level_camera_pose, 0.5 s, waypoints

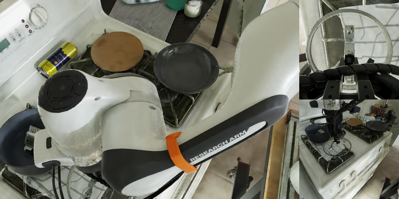R -116 654 220, 0 100 0, -82 0 57, 17. Camera 785, 0 84 55, 100 0 0
R471664305500600500418500557017

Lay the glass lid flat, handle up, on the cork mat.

R486658351500600500448500585000
